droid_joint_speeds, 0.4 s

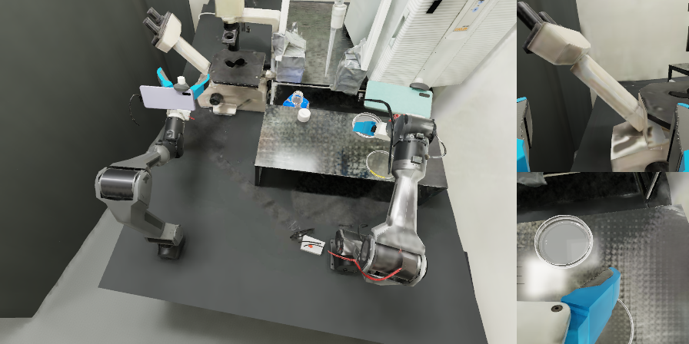R joints -10 61 -68 0 59 137, 328 -349 218, 59 -16 -79, -26 -96 0, 111. L joints 1 88 -39 -6 -51 148, 545 289 220, 100 6 3, 6 -99 -10, 147. Camera -198 -4 907, 47 1 -88, 6 -100 2

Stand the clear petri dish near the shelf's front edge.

[0.06, 0.07, -0.06, -0.01, -0.03, 0.01, 0.24, 0.00, 0.00, 0.00, 0.00, 0.00, 0.00, 0.00]
